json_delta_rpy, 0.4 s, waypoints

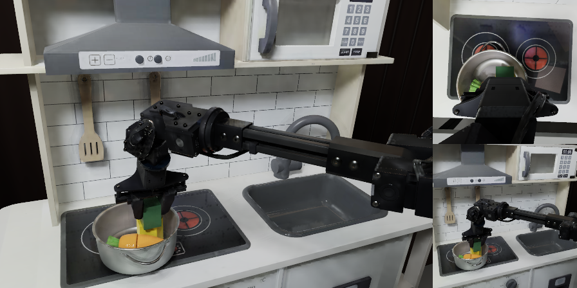R 331 179 73, 35 -1 -94, -1 -100 1, 25. Camera -101 287 351, 83 -40 -38, -42 -91 4

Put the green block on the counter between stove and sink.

{"arm": {"position": {"x": 0.3, "y": -7.1, "z": 21.7}, "rotation": {"roll": -0.1, "pitch": 0.3, "yaw": -0.3}, "grip": 0.00}}
